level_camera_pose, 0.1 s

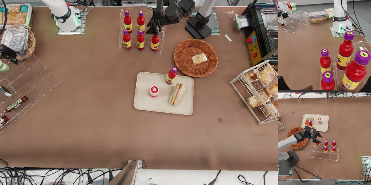R 45 826 695, -92 38 12, 15 4 99, 53. Camera 1049, -1 94 33, 100 1 0
R511707424408538512515504599053

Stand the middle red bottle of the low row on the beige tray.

R510709424410540520523502597053
